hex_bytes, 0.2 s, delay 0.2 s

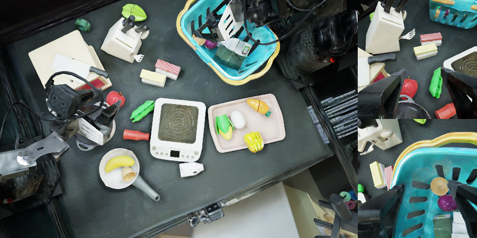R 73 585 329, -70 69 19, 53 32 79, 61. L -168 554 122, 50 53 69, 84 -10 -53, 51. Camera 714, 1 99 12, 100 -1 0

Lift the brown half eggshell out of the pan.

8008008008008008000007578777568A873A6AF322
